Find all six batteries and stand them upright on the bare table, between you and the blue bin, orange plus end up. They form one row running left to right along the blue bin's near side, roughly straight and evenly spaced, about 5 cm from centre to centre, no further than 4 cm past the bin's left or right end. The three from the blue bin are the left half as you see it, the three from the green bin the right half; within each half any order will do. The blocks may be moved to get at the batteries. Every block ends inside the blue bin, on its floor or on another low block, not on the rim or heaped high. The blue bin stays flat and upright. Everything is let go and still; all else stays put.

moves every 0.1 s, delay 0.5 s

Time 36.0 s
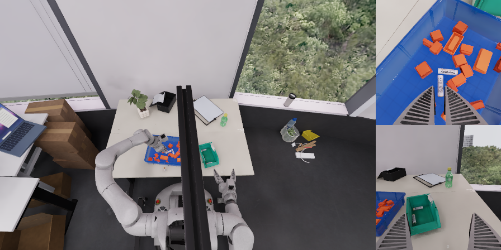C555 R565797369501537593600501499119e543756205 L461833420535592517549498413018e402707342

L501504501e499507500
L501502501500500500489e498506499
L498503498499500500489
L498502498
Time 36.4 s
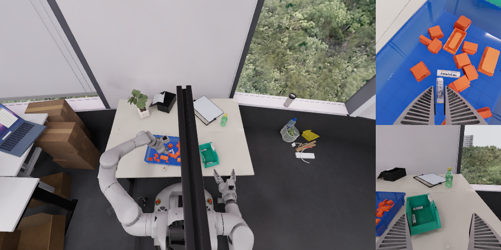C555 R565797369501537593600501499119e543756205 L463839421535592517549498413018e405711345

L499502499
L499501500
L499484500500499500504
L499467500
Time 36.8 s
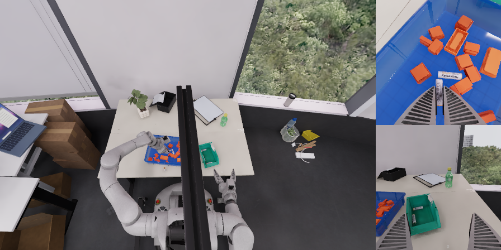C555 R565797369501537593600501499119e543756205 L464840422535592518548498412012e405713345

L501456501
L502453502
L502471501
L502488501
L502497499
